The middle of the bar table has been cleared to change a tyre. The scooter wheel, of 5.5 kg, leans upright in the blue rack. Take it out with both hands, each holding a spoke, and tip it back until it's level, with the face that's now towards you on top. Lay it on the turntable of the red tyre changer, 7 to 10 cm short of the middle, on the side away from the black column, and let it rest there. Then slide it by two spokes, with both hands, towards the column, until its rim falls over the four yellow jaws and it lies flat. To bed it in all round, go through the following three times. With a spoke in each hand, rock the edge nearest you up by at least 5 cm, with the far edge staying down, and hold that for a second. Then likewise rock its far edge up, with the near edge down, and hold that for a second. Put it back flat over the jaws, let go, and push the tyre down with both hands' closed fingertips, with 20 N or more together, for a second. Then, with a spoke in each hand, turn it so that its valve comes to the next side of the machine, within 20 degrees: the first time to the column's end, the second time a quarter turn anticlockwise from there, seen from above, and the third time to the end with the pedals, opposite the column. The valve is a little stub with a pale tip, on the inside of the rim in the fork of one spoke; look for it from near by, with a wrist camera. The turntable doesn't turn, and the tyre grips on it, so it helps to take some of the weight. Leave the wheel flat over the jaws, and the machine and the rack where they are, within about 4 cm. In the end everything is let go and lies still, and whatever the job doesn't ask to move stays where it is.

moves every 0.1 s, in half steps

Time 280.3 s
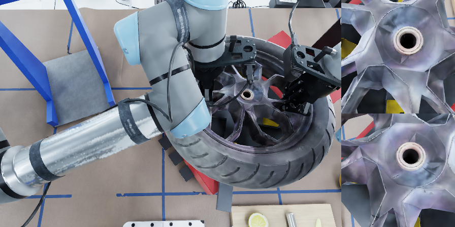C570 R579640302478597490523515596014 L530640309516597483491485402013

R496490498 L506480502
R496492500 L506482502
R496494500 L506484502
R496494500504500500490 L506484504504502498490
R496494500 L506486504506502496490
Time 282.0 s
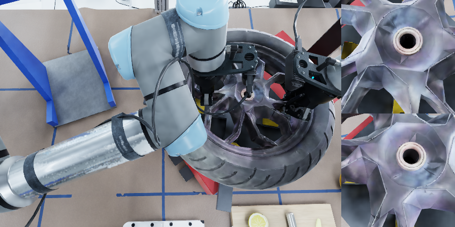C570 R579639302480598503523502597014 L530639310518598497490498400013

R496496498 L506492500506500496490
R496496498 L506490500
R496496498 L506490500
R496496498 L506490502
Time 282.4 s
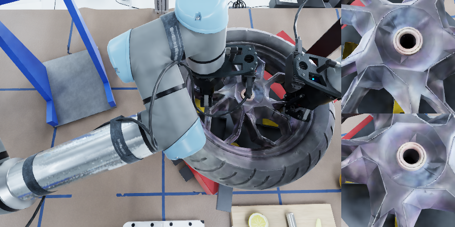C570 R579639302480598505522500597014 L530639309519598499491500400013

R496496498 L506490502
R496496500 L506492502
R496496500 L506492502
R496496500 L506492502
R496496500 L506492500
R496496500 L506492500
R496496500 L506492500
R496496500 L506492500
R496496500 L506492500
R496498498 L506494500
R494502498 L506496500
R494506498 L504500498
R494510496 L504504498
R494510498 L504504498
R496512498 L506506498
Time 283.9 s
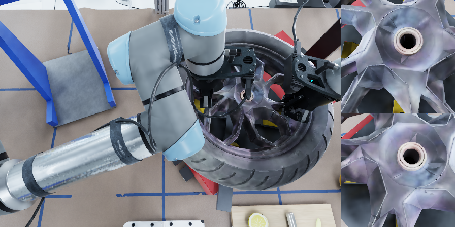C570 R578640302480598505522499597014 L530640309519598499491501400013

R496512498 L506506498
R496512498 L506506498
R496510498 L506506498
R496510498 L506504498
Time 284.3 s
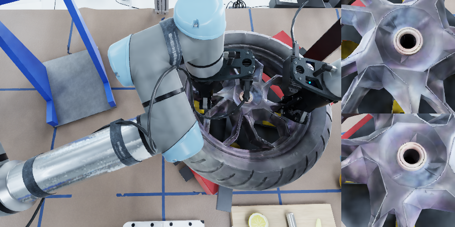C570 R578641302480598505522499597014 L530642309519598499491501400013

R496508498 L506504498
R496508498 L506504498
R496506498 L506502500
R496506498 L506502500
